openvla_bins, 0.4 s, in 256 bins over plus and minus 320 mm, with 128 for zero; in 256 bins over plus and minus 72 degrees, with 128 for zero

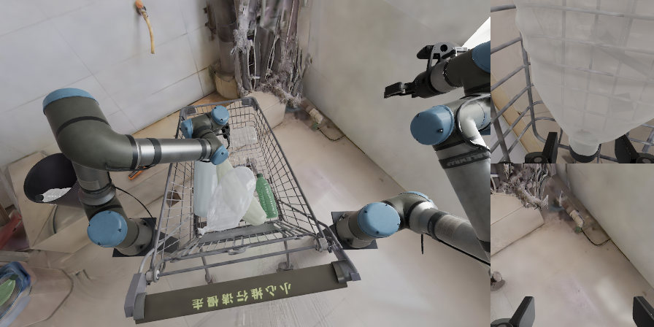R 519 -231 752, 2 -6 100, 100 0 -2, 87. L -223 -113 1162, -38 28 88, 22 95 -21, 55. Camera 1429, -2 -44 -90

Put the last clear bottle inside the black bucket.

128 128 128 128 128 128 254 128 127 128 129 129 128 159
